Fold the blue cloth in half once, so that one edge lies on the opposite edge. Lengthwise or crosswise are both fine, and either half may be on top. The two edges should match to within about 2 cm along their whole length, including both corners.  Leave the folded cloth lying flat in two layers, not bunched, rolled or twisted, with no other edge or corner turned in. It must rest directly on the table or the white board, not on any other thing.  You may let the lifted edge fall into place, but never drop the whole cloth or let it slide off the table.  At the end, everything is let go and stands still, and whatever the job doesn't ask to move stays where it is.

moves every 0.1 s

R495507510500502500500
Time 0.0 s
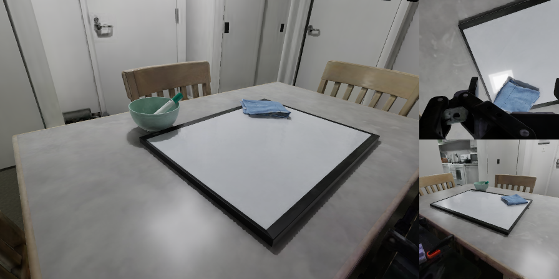C529 R601494392500599511408504461088e645410275

R491515519499503500500
R486523530499506500490
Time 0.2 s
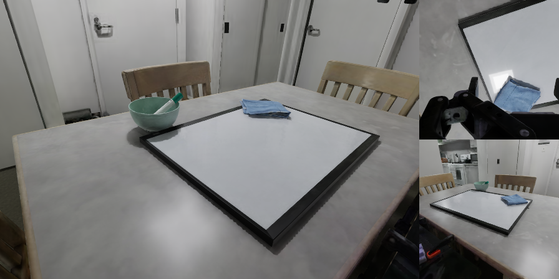C529 R600496394500599511408504461087e644409277

R482529537498507501490
R480531540498508501493
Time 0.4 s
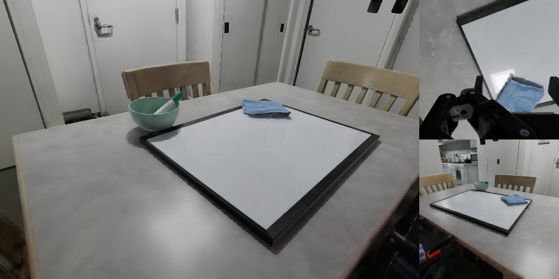C529 R598500398500599510407504464078e641408282

R480532541497508501494
R480532541497509501494
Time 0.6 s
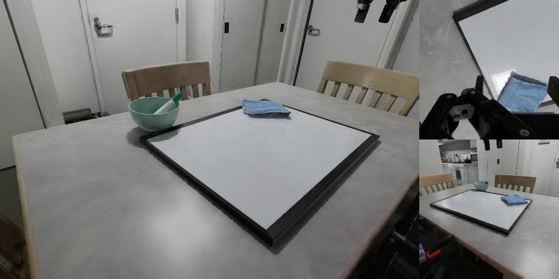C529 R595505403501600509406503467074e637407289

R480531540498508501495
R480531540498508501494
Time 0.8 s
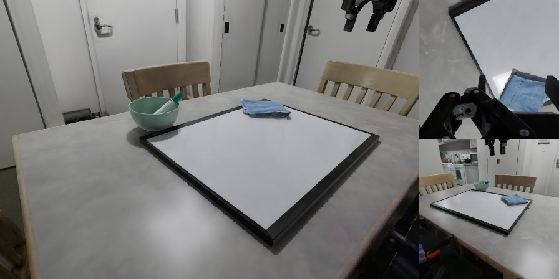C529 R593510409501600508405503470071e633407296

R481532539498509501494
R481532538498509501500
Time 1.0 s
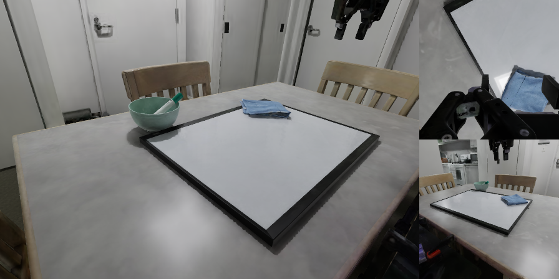C529 R591515413501600507404502473065e629408303

R481534537498509501494
R481535537499508501494
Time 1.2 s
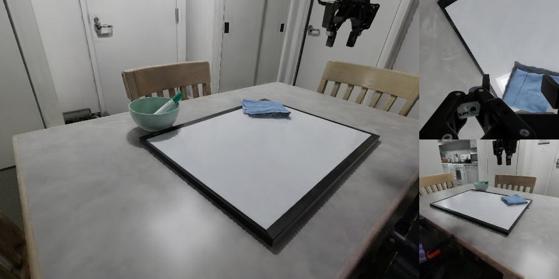C529 R589520418501600506403502477061e625409309

R481535536499508501500
R481536535499508501494
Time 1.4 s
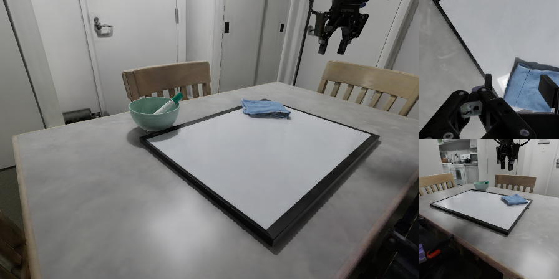C529 R587525423501600505402502480059e622411315

R481537535498509501494
R482537534498508501495
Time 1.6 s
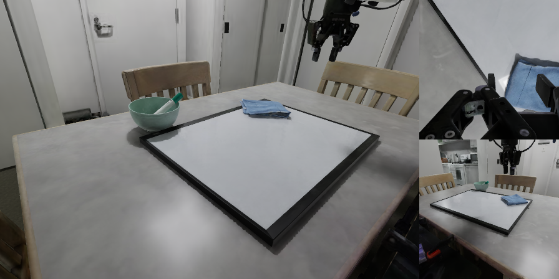C529 R585529426500600504402501482053e619413320

R482538534499508500494
R483539534499508500494
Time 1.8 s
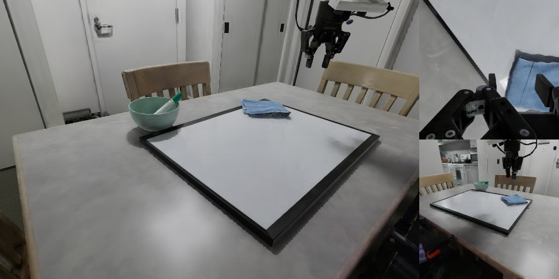C529 R583535430501600503401501485051e616416326

R483540533499509500500
R482540531499509501494
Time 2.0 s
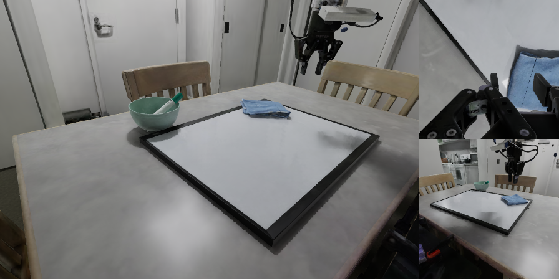C529 R581542435501600502401501490046e612420332

R483538529499508501494
R485534526499507501495
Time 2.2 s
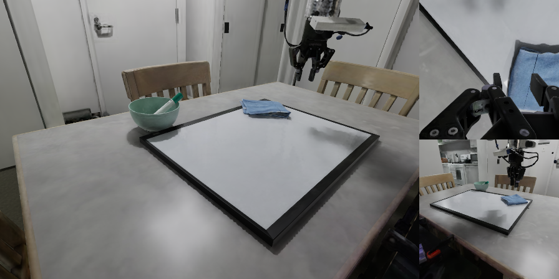C529 R579548438501600501400501493040e609424337

R487529523500506501500
R489520518500505501500
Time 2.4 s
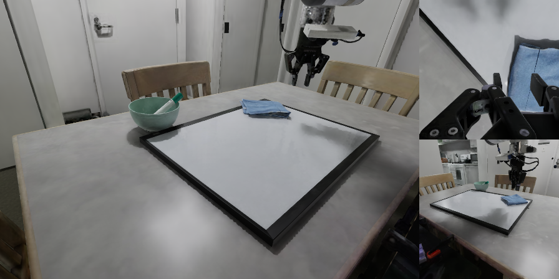C529 R578551440501600500400501494040e608427340

R491516515500505501500
R492512512500504501500
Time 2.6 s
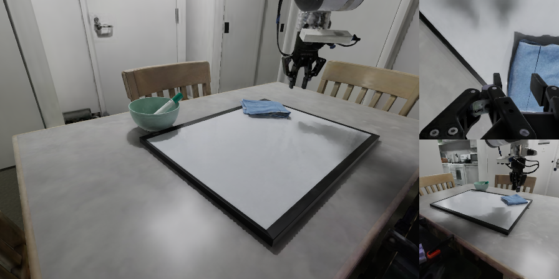C529 R577554442501600500400501496040e607430342

R493511511500504502500
R494510509500504502500
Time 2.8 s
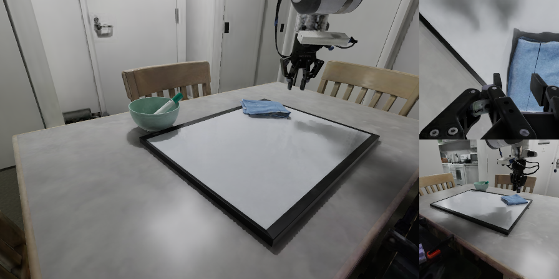C529 R576556444501600500400501497040e606431344

R494510508500504501500
R495509508500504501500
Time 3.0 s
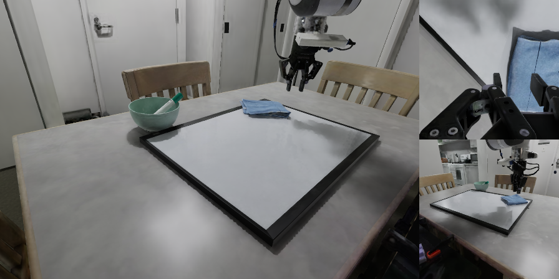C529 R576557444501600500400501498040e605432345

R495509508500504501500
R495508507500503502500
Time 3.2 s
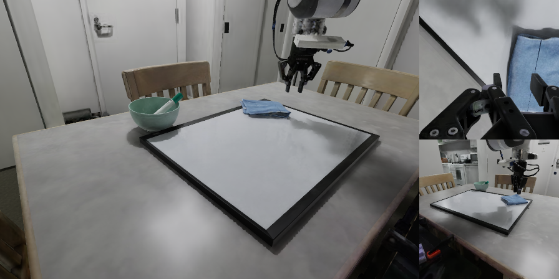C529 R576559445501600500400501499040e605434346

R496506505500503502500
R497504504
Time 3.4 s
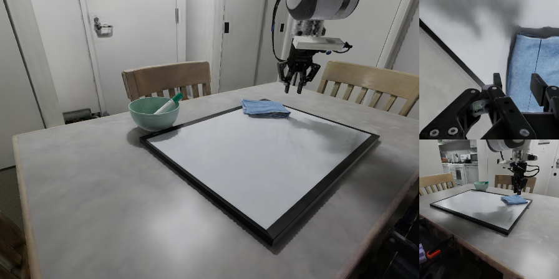C529 R576560445501600500400501499040e604434346

R497502503
R497500503
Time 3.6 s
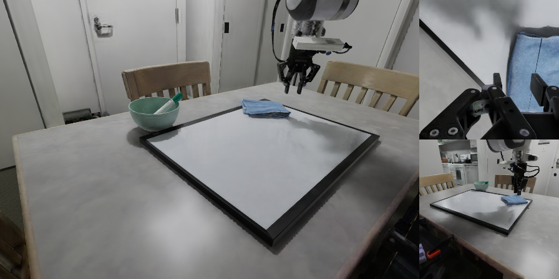C529 R575560446501600500400501499040e604435347

R497500502
R498500502
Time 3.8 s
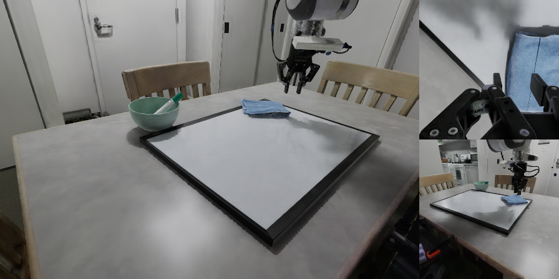C529 R575560446500600500400500500040e604435347

R498501502
R499501501
R499501501
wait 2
R498501501
hold
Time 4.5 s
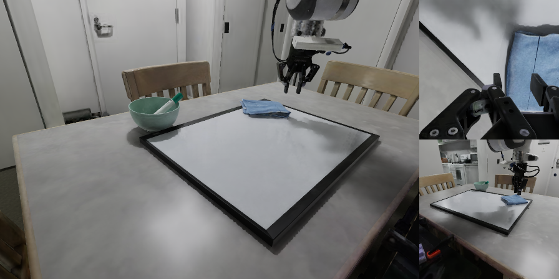C529 R575560446500600500400500501040e605435347

hold
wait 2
R498515503
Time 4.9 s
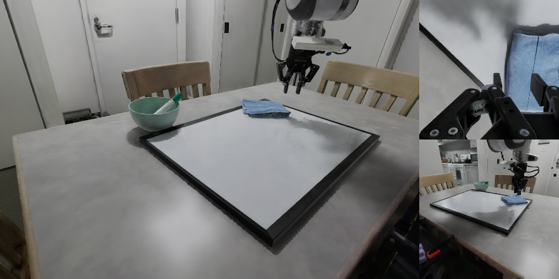C529 R575560446500600500400500501040e605435347

R497529504
R496537505500499500500
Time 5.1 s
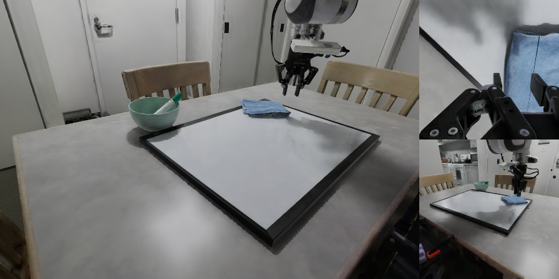C529 R574564447499600500400499501040e604437349

R497540504
R498538504
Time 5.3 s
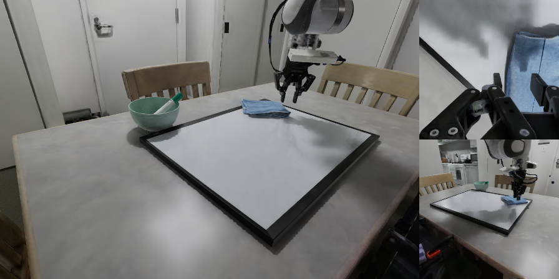C529 R574570447500600500400500501040e603440351

R499530504
R499523503
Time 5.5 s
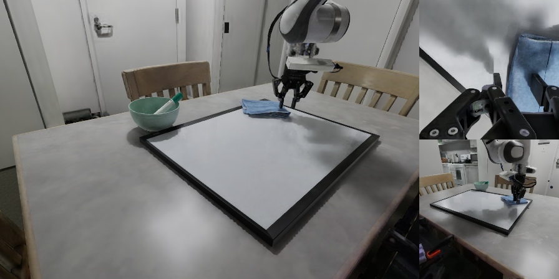C529 R574575447500600500400500501040e602442353

R500515503
R500514501
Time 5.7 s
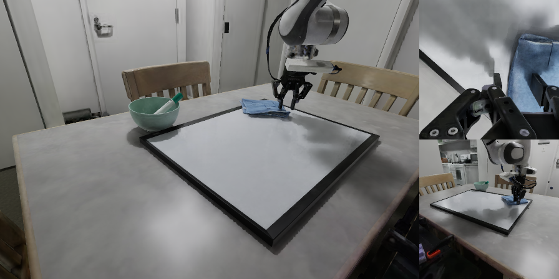C529 R573575447499600500400499502040e602443353

R501514500500498499460
R501513500500498499460
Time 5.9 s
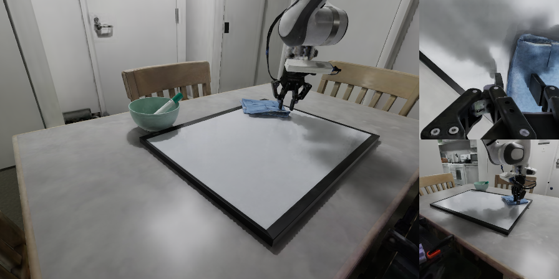C529 R573576448499600500400499502033e602444353

R502513500500498499462
R505514499499499499472
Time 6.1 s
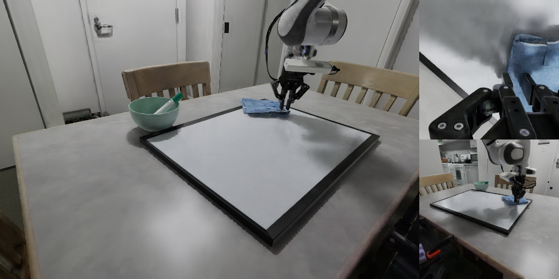C529 R572575448499600501400499502015e602444354

R506514498499499499480
R504515496499498499489
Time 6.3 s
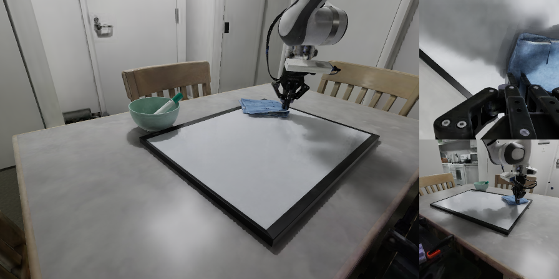C529 R573576449499600501400499502009e602444354

R503513495499498499491
R503510495499498499491
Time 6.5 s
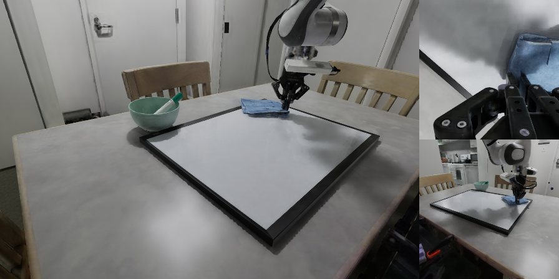C529 R573576449499600501400499502009e602444354

R502497495499498499491
R501484495
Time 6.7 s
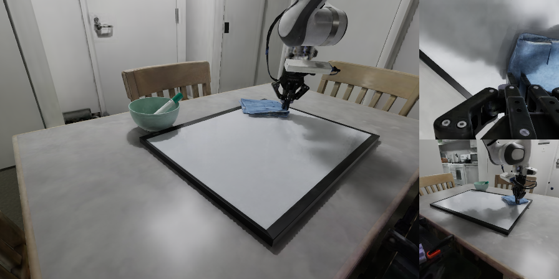C529 R573576449499600501400499502009e602444354

R498468495
R495454493498498498491
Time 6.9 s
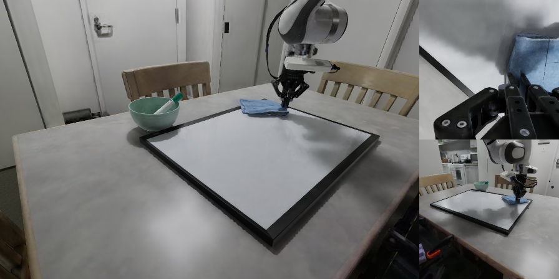C529 R572573450498600501400498502009e602443353

R492448492498498498491
R489448490498498498491
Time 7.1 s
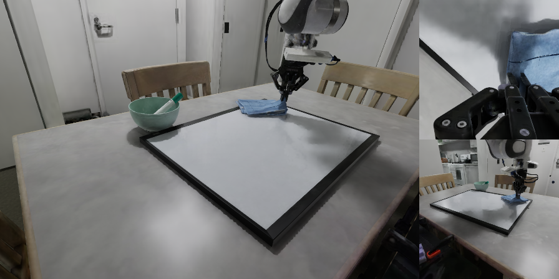C529 R570566450497600501400497501009e603441351

R492459490498498497491
R496471489498499496491
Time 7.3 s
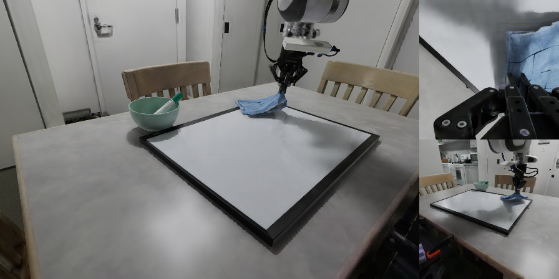C529 R567560450496600501400496501009e603438350

R502483490498499496491
R506491491499499496491
